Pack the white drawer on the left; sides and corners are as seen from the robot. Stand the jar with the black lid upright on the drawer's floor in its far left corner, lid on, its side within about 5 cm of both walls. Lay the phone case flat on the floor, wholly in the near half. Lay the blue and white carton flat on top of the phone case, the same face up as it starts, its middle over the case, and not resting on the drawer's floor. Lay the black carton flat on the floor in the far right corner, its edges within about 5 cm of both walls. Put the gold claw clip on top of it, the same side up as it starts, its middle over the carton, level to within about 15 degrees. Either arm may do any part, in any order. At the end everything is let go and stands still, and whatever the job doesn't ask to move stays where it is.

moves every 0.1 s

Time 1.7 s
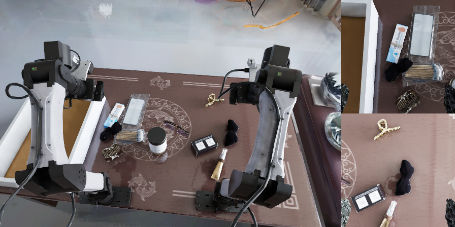C556 R562639359503587549600499494094 L425641365503588547600500494094

L511507493501502500500
L522513485501504500500
L532517479502506500500
L534510477506506499500
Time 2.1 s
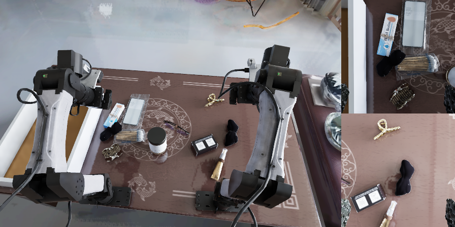C556 R562639359503587549600499494094 L433648360507590543599499486094

L532508479508504499500
L521504488507501499500
L521506489506501499500
L523508489506501499500
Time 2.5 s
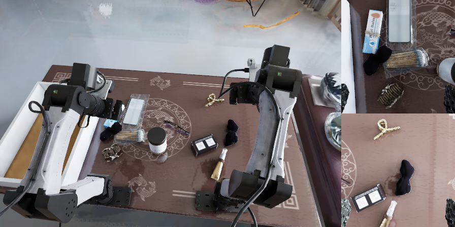C556 R562639359503587549600499494094 L441651354509589546598500481094

L530513483506503498500
L521506488506501498500
L520505489506499498500
L523507489506500498500
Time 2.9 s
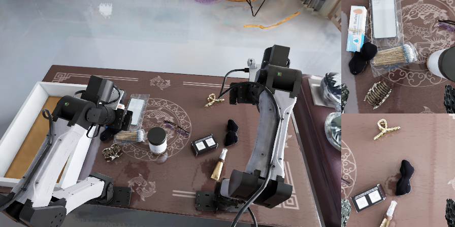C556 R562639359503587549600499494094 L451657348513588546596500473094

L531513483506502498500
L520507489506499497500
L519506491506498497500
L522507491506498497500
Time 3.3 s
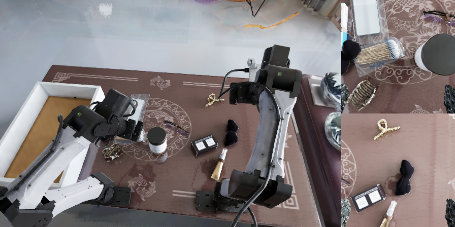C556 R562639359503587549600499494094 L460662342515587546594501467094

L530512484506501497500
L521508489505499497500
L519508494506497496500
L520509496507497495500
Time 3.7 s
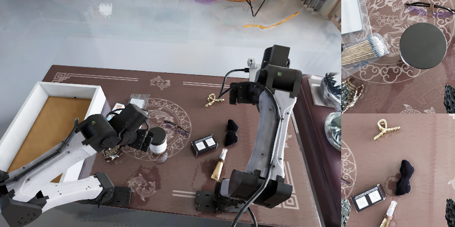C556 R562639359503587549600499494094 L469668337518587547592502461094

L523512494506500496500
L521510496505500496500
L515504501505498496500
L512505506504498496500
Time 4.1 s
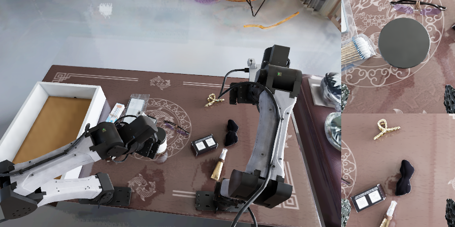C556 R562639359503587549600499494094 L475672334521585548591502458094

L509507508504498497500
L507509509503499498500
L507507508503500498500
L507506508503500498500
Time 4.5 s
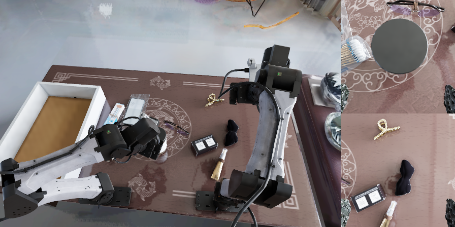C556 R562639359503587549600499494094 L476675335522584549591501458094

L506505508503501499500
L506506508503501499500
L505506508503501499500
L504504506
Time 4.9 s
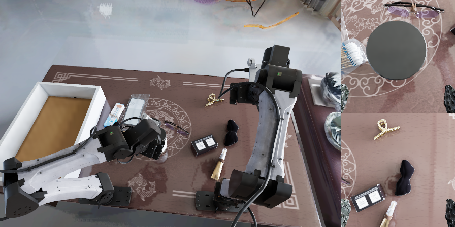C556 R562639359503587549600499494094 L478677336523584550590501457094

L503501505
L502499504
L501499504
L500500504
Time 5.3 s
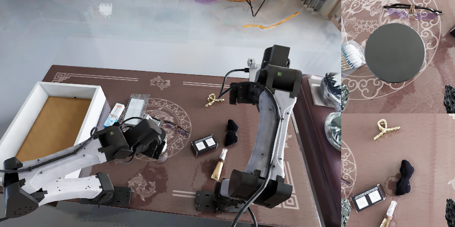C556 R562639359503587549600499494094 L478677336524583550590500456094

L500500503
hold
hold
hold
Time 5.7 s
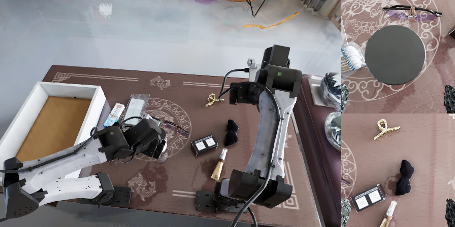C556 R562639359503587549600499494094 L479677337524583551590501456094

hold
L502509506
L504519511
L506526515
L510525516
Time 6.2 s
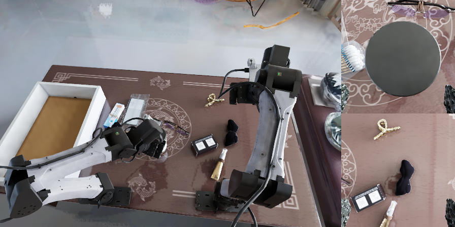C556 R562639359503587549600499494094 L478683339521584551591503458094

L512514511501502497500
L515510510500503496500
L515508509500503495500
L513511508499502496500
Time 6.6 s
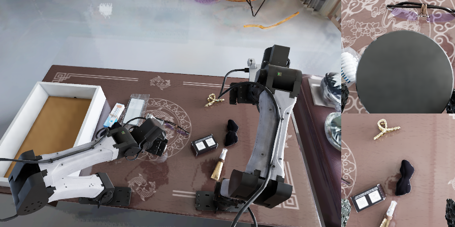C556 R562639359503587549600499494094 L479689344520583552591504458094

L510509504499502497500
L510506503499503497500
L509505503499502496500
L509506503499502497500
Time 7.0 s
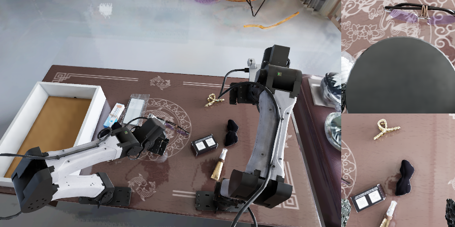C556 R562639359503587549600499494094 L481692346521583552591504458094

L508508502498502497500
L508507502498502498500
L508507502498502497500
L507504501499502497500
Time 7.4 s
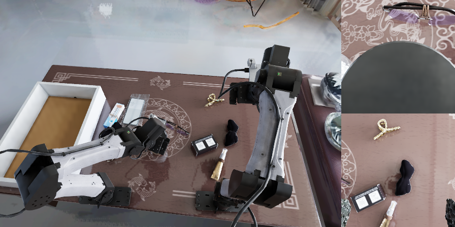C556 R562639359503587549600499494094 L481694348521583552591504458094

L506502499499502497500
L506501498499502498500
L506500498498502498500
L505501497498502498500
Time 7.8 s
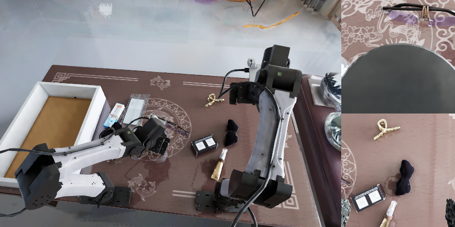C556 R562639359503587549600499494094 L482695348522582552590503458094

L505500497498502498500
L504499498
L503500498
L502499499
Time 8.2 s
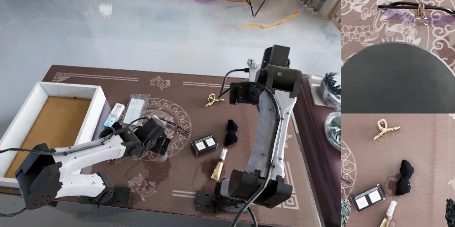C556 R562639359503587549600499494094 L483695347523583551590502456094

hold
hold
L500499501500500500491
L500499501500500500491
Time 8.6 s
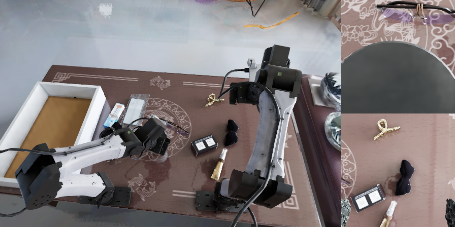C556 R562639359503587549600499494094 L483695347524583550590501456088

L500499501500500500482
L500499501500499500482
L500499500500499500482
L500499501500499500482
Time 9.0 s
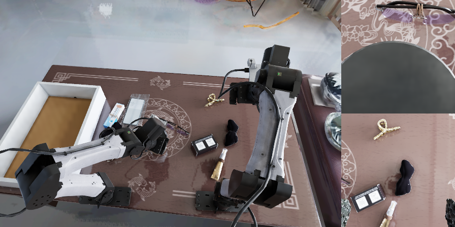C556 R562639359503587549600499494094 L483695347524583550590501456077

L500499501500499500491
L500499501500499500491
L500499500500500500491
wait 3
L500484501
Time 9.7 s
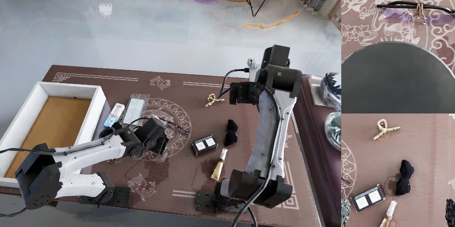C556 R562639359503587549600499494094 L483695347524583550590501456077

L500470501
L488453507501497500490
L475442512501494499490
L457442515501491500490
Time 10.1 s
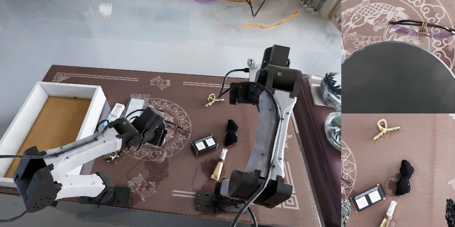C556 R562639359503587549600499494094 L479682352521583552592501462077

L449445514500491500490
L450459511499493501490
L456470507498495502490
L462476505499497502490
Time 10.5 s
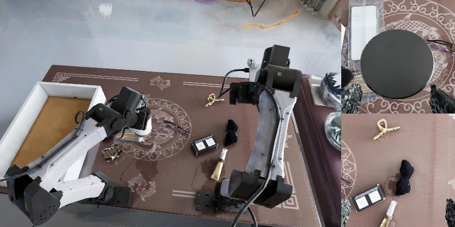C556 R562639359503587549600499494094 L463669359513582555597501476067

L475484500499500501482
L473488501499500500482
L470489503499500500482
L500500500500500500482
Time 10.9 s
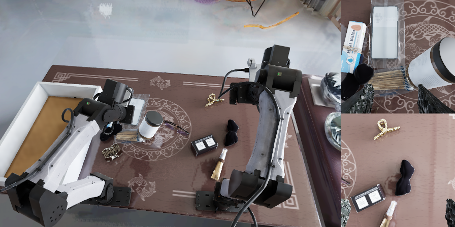C556 R562639359503587549600499494094 L453666362508583555598502483041

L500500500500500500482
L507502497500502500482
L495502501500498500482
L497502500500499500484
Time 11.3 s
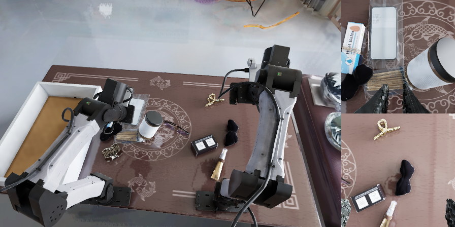C556 R562639359503587549600499494094 L454666362510583554598501481013

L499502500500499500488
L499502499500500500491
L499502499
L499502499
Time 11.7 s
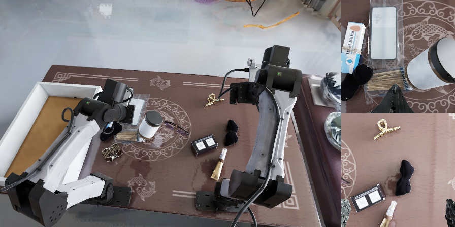C556 R562639359503587549600499494094 L454666362510583554598501481000

hold
L503503500498504501540
L506504500496509503540
L511506501494516505540
L515505502492522506540
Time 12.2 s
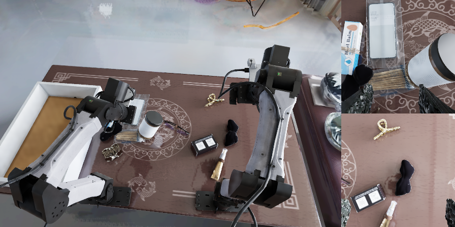C556 R562639359503587549600499494094 L455669362510586550597504474056

L518502501491525506540
L520500500491527506528
L520501497490528506512
L520503495489529507505
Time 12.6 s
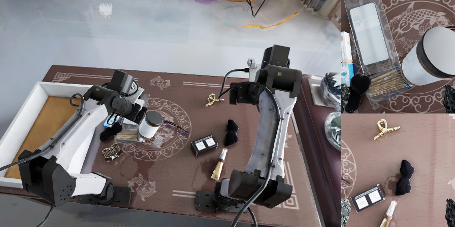C556 R562639359503587549600499494094 L460670365514590540588507453093

L520504494489529507500
L520504493488530507500
L520504491488530507500
L521504490488529506500
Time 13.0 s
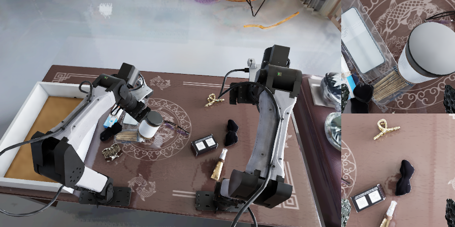C556 R562639359503587549600499494094 L464672368516595528574508433093

L516503487490523504500
L514503487490521504500
L513502487491519504500
L515502489490519504500
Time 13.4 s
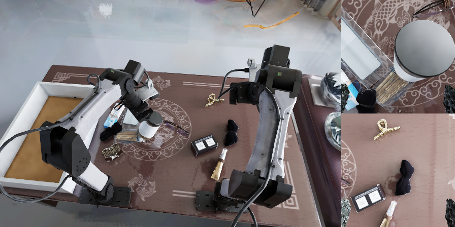C556 R562639359503587549600499494094 L467673368516597520561507421093

L513502488491516503500
L512502488490516503500
L511502487490516503500
L511502487491515503500
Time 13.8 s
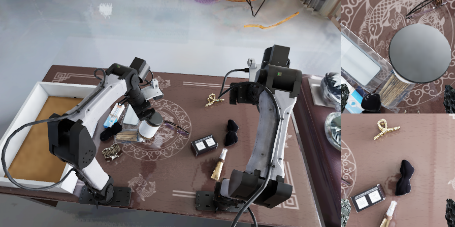C556 R562639359503587549600499494094 L470673369515598515552506415093

L509502486492511502500
L506500485493508501500
L505499487494506500500
L505499488494505500500
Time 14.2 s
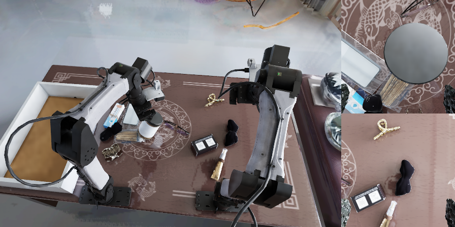C556 R562639359503587549600499494094 L470674369514598512546505412093

L505499488494504500500
L505500489495503500500
L503501491496502500500
L501501495
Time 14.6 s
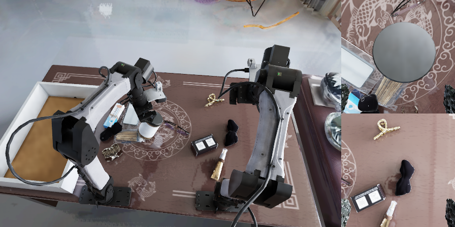C556 R562639359503587549600499494094 L472674366514599508543501410093

hold
hold
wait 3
L502509500
L504518499
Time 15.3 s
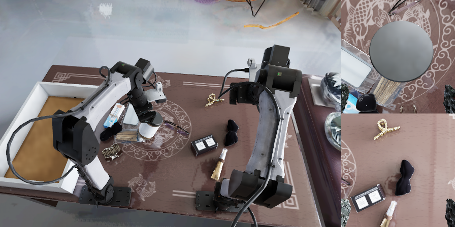C556 R562639359503587549600499494094 L472674365514599506543499410093

L505528499
L506536499
L505525503
L506523506503498498500
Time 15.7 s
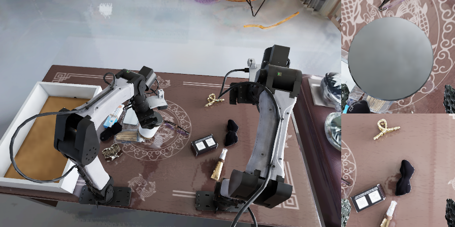C556 R562639359503587549600499494094 L473682363513599503541497409093

L506522507503498498500
L505526505502498499500
L504521504
L504518504
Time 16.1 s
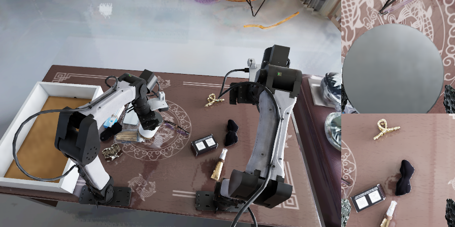C556 R562639359503587549600499494094 L474687364514599505541499409093

L503517503
L503518502
L502519501
L502519501
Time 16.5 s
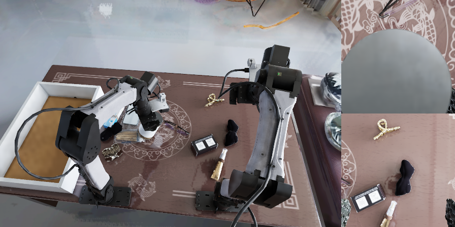C556 R562639359503587549600499494094 L475690365515599506541499409093

L502518501
L502516501
L501513501
L500511501
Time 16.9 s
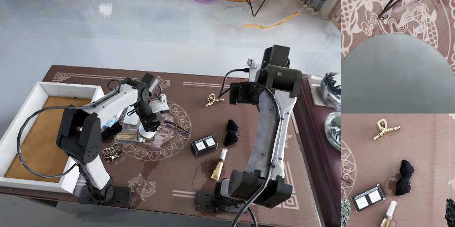C556 R562639359503587549600499494094 L475692365515599506541499409093

L499510500
L499510499
L499510499
L499510499
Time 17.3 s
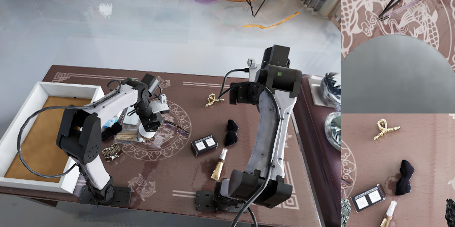C556 R562639359503587549600499494094 L475693365515599506542499409093

L499508499
L500504501
L500502501
hold
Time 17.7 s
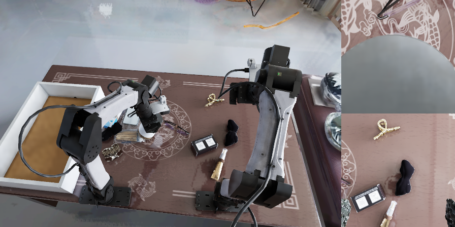C556 R562639359503587549600499494094 L475694365515599506543499410093

hold
hold
hold
L498500500500500501460
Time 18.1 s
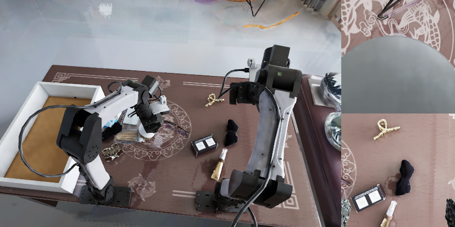C556 R562639359503587549600499494094 L475694365515599506543499410085

L499500500500500501460
L499500500500500501460
L499500500500500501460
L499500500500500501460
